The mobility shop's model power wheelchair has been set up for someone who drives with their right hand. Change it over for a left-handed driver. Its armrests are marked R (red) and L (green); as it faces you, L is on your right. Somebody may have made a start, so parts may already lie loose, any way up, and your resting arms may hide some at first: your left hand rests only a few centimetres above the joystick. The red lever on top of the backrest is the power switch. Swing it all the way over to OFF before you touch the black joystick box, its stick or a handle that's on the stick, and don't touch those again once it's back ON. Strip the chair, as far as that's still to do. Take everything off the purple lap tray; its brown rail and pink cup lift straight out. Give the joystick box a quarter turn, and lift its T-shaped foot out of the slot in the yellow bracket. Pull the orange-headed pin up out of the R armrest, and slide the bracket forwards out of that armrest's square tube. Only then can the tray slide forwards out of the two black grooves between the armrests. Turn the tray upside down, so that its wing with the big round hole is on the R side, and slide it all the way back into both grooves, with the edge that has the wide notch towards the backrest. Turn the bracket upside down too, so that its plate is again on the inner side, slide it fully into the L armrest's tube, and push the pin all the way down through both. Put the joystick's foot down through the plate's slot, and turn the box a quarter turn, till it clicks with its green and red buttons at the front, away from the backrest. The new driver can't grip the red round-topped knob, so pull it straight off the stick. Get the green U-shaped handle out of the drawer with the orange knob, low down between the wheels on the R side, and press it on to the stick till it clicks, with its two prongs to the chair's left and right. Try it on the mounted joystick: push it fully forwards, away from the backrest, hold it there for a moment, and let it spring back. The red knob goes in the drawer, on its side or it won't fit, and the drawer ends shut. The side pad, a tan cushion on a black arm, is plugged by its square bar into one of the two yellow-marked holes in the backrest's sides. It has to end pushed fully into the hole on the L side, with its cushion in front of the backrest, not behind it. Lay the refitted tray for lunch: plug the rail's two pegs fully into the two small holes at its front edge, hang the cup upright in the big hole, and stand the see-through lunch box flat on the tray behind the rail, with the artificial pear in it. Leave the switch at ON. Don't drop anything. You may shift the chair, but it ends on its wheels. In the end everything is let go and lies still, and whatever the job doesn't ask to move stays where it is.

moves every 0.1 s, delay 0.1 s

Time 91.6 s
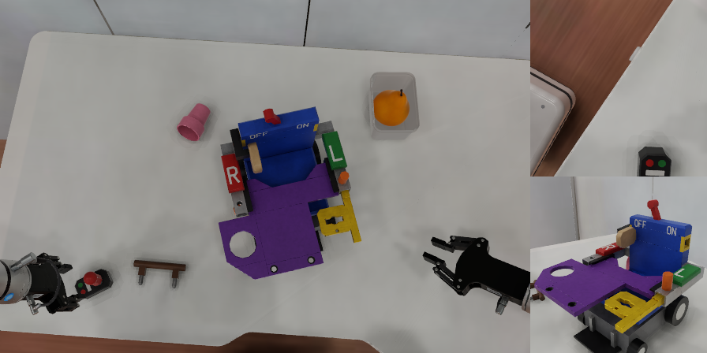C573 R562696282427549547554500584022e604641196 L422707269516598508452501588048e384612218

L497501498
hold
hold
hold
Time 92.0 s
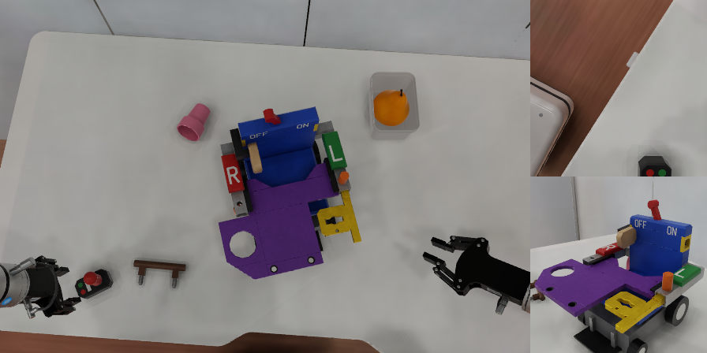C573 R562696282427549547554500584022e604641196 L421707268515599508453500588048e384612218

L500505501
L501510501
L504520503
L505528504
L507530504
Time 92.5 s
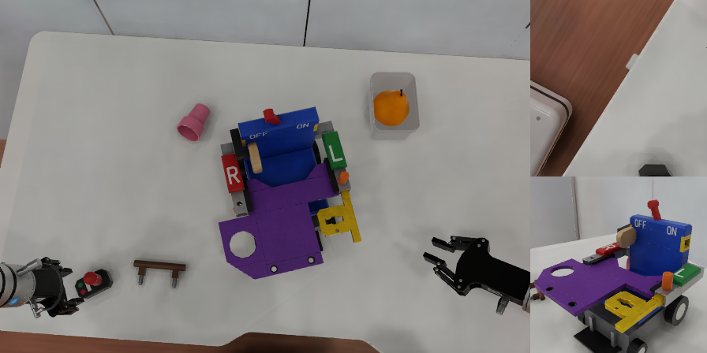C573 R562696282427549547554500584022e604641196 L421713269514599507454500589048e386616218

L507528504
L506522503
L505516503
L503508502
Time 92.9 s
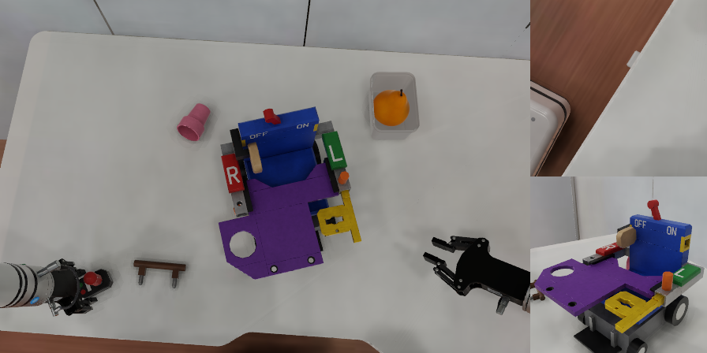C573 R562696282427549547554500584022e604641196 L423724270514599507453500589048e388623220

L502502502
L501500501501500499460
L501500501501500499460
L501500500500500500465
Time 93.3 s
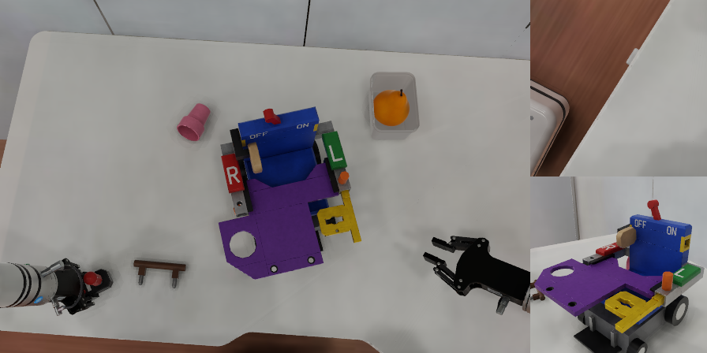C573 R562696282427549547554500584022e604641196 L423725270515599508454500589035e389624220

L501500500500500500467
L501500501500500500467
L501500501500500500467
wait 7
L500496500
L499491500
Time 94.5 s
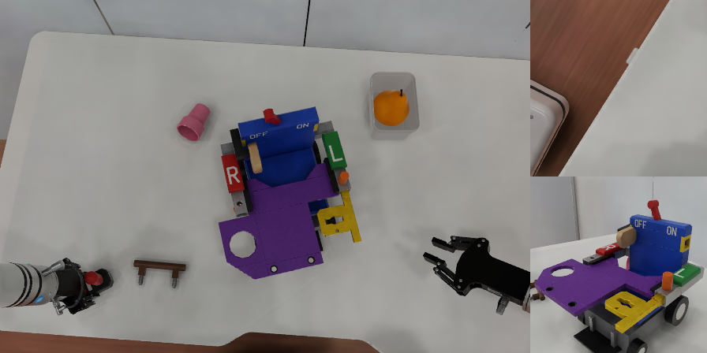C573 R562696282427549547554500584022e604641196 L423725270515599508454500589034e389624220

L507479503
L515470505501501500490
L531467509501504500490
L540468511501504500490
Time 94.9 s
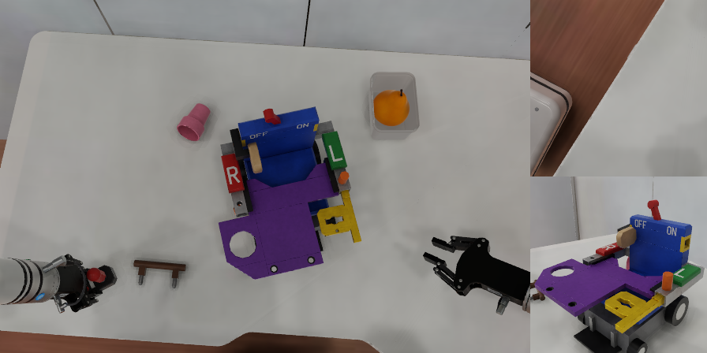C573 R562696282427549547554500584022e604641196 L428716271515599508454500589034e388621223

L546468514501505499490
L546469513501506500490
L547468513501506500490
L548468513501505499490
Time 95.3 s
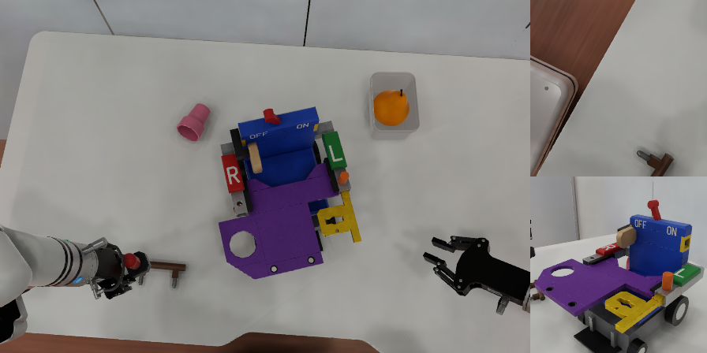C573 R562696282427549547554500584022e604641196 L446703275515599507458500591034e393620237

L549470513501505499490
L551472513501506499490
L553478513501506499490e540502541
L554482514501505500490e545503538
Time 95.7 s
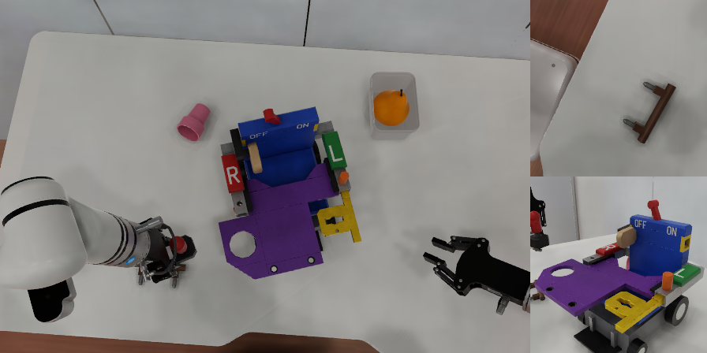C573 R562696282427549547554500584022e604641196 L466692280516598507463499593034e405618254

L556489513501505499490
L557494514501506499490
L556501513500505500490
L557504513501505499490
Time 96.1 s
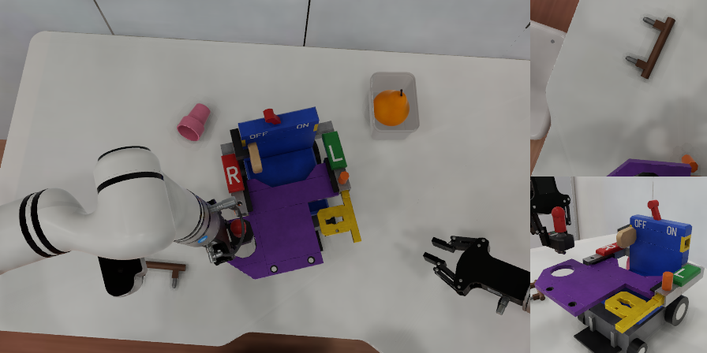C573 R562696282427549547554500584022e604641196 L488688286517598507469499595034e425618266

L557507512501505499490
L557508512500505499490
L555508511500505499490
L552508510501504500490
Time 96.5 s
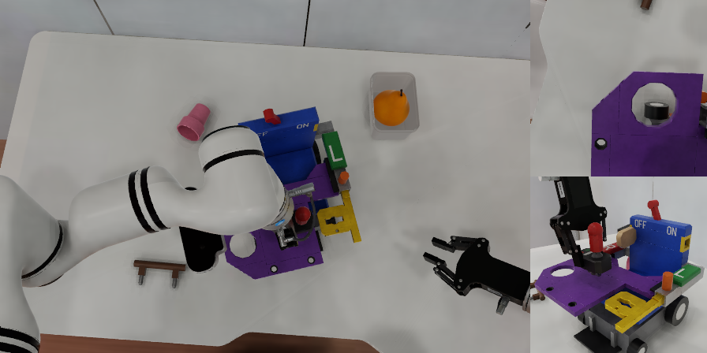C573 R562696282427549547554500584022e604641196 L511691291518598506475498597034e445617271

L538506507500503500490
L526503503500503499490
L511501502
L505500500
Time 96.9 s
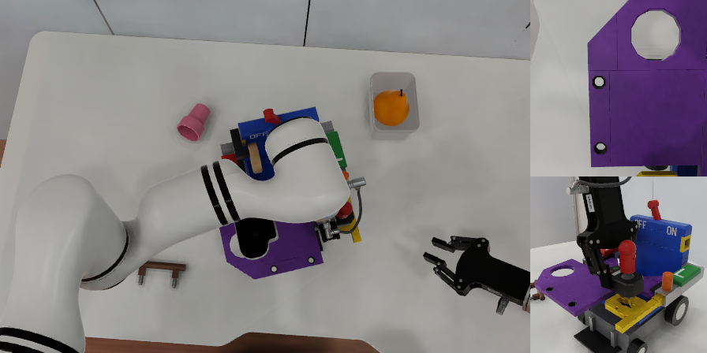C573 R562696282427549547554500584022e604641196 L524693293518598506479498598034e459616270

hold
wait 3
L501502500
L500504500
L499505500499500499490
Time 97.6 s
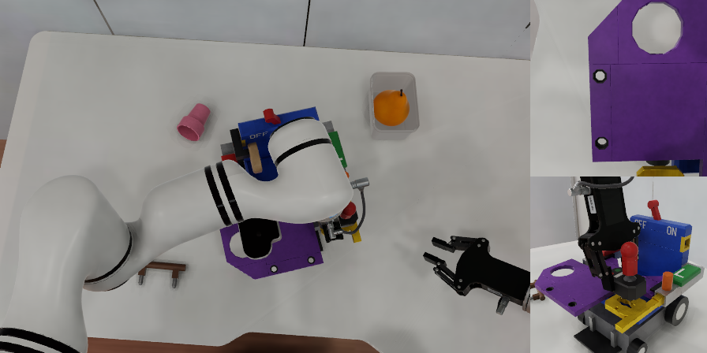C573 R562696282427549547554500584022e604641196 L525694293519598506480498598034e460616270

L499506501
L500506500
L500505500
L499506500
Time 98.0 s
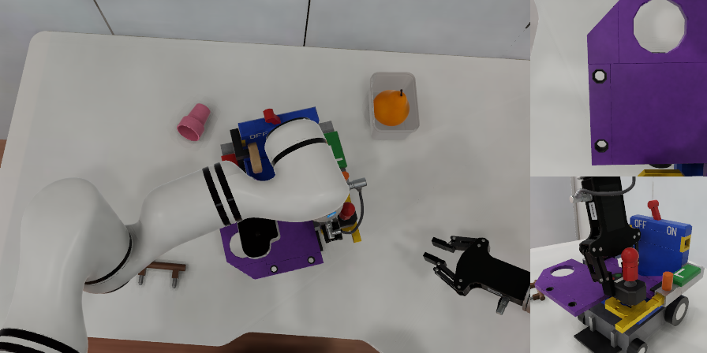C573 R562696282427549547554500584022e604641196 L525696293520598505480499598034e460617270

L499507500
L500506500e499497501
L500506500e499496502
L499505501
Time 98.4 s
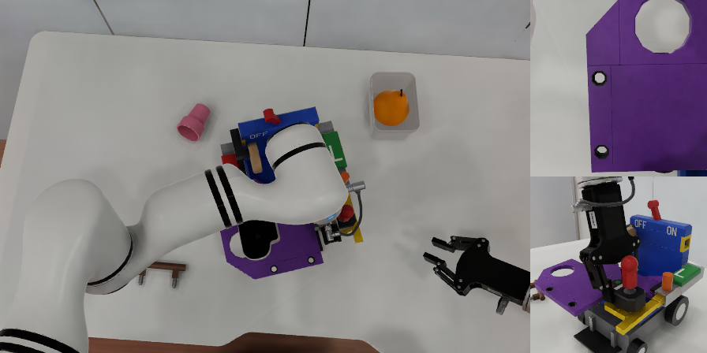C573 R562696282427549547554500584022e604641196 L525698293519598505480499598034e460617269

L499504501
L499502501
hold
hold
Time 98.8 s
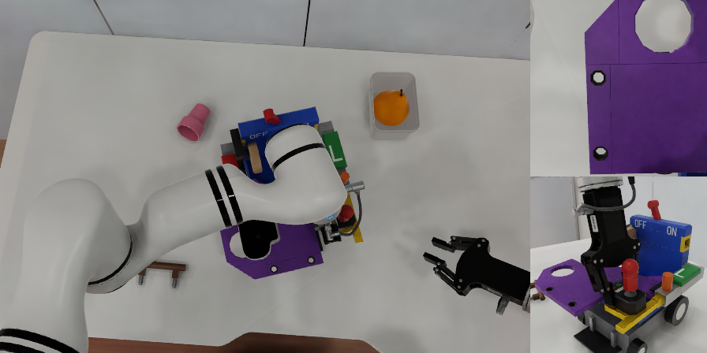C573 R562696282427549547554500584022e604641196 L525699293520598505480499598034e460617269

hold
L499501500500495500490
L500501499500490499490
L500501498500479499490
L501500497499469498490
L501500496499466498490
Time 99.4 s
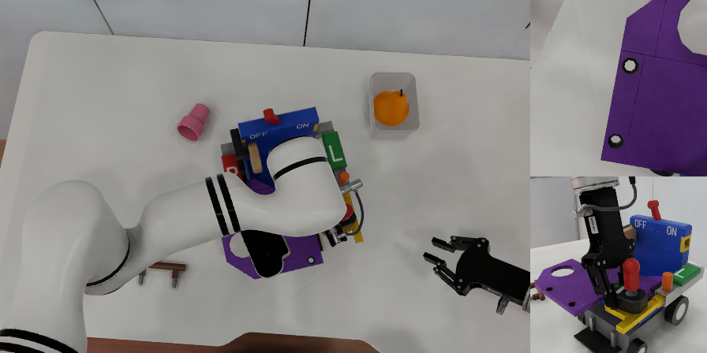C573 R562696282427549547554500584022e604641196 L525699293520598509455501589034e459618269

L502500496498464498490
L503500496498463499490
L503500496498463499490e516495498
L504500497498463499490e519493498
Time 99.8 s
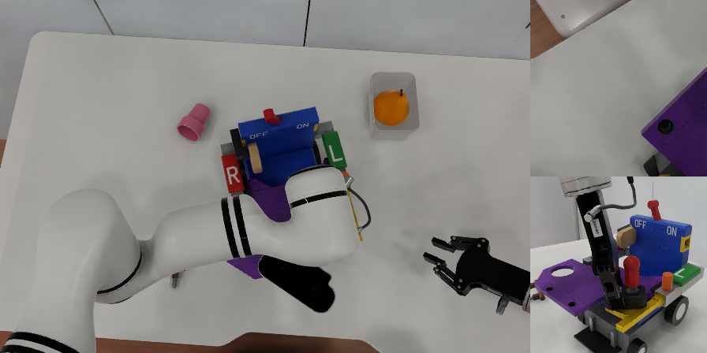C573 R562696282427549547554500584022e604641196 L526699292515598516414505550034e462620267

L504500498498463500490
L504500498498465500490
L504500498498467500490
L503500498499477500490
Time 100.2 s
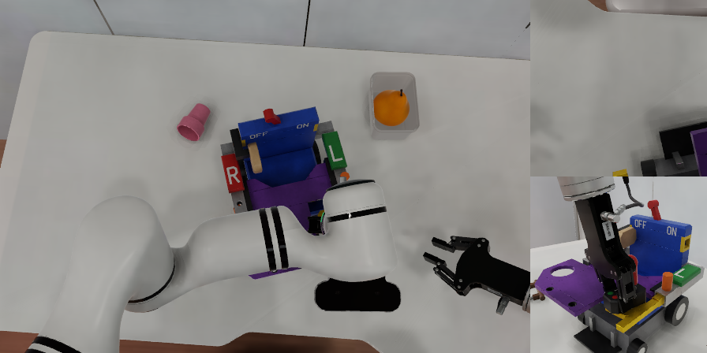C573 R562696282427549547554500584022e604641196 L527699292506598519400507496034e470618265

L502500498500486500490e510490499
L501500498499493500490e504491501
hold
hold
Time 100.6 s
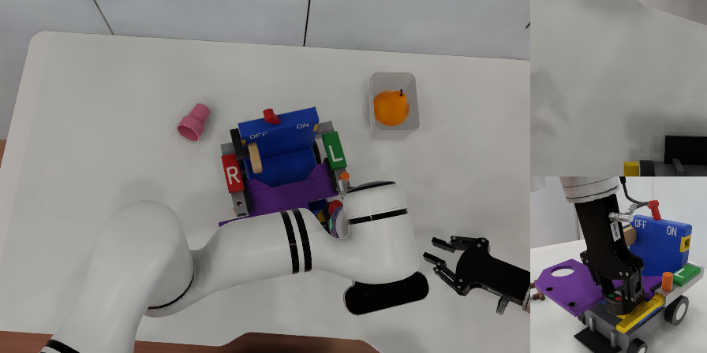C573 R562696282427549547554500584022e604641196 L528699291502598519403507477034e475616264

hold
hold
L500500499500500500514
L500500499500500500514
L500500499500500500512
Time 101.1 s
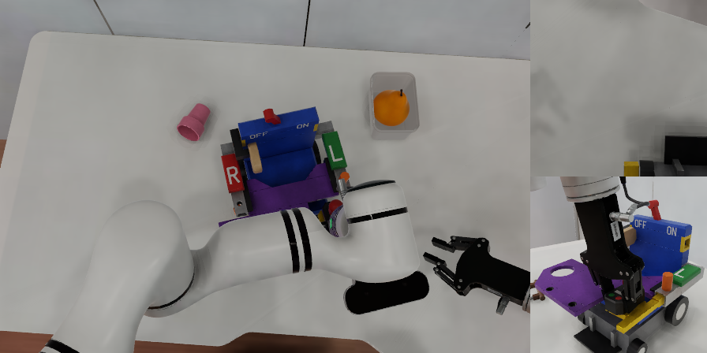C573 R562696282427549547554500584022e604641196 L528699291502598519403507477039e475616264

hold
hold
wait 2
L500494500
L500489498
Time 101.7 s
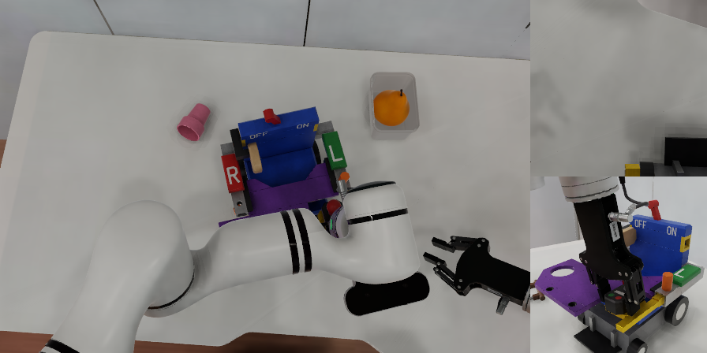C573 R562696282427549547554500584022e604641196 L528699291502598519403506477047e475615265

L497477494500499499500
L493468490500498498500
L477484480502492495482e464498515
L462504471503486492482e448514512
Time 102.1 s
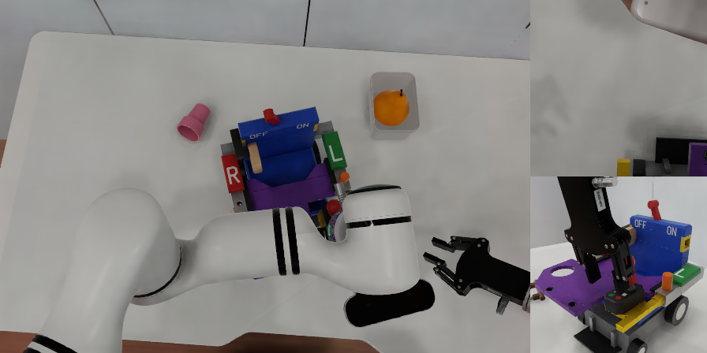C573 R562696282427549547554500584022e604641196 L526690286504598520404510473044e469614267

L448512475502479487489
L446509486502471482500
L443506496500466478500
L445504501499463475500
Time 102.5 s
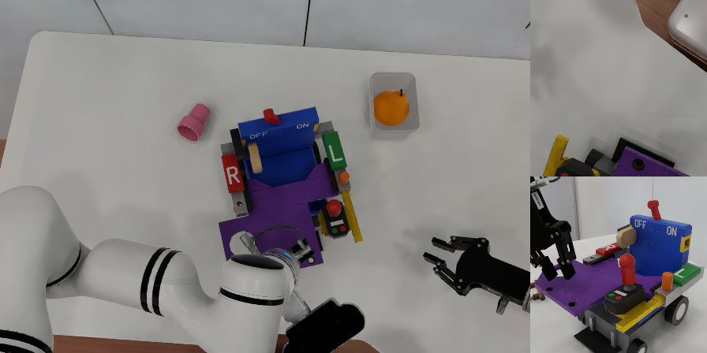C573 R562696282427549547554500584022e604641196 L506694278518595526425530442030e441624266

L445502507497461473500
L447502508495462472500
L448503512492463471500e431510399
L449504511490464470500e451498399
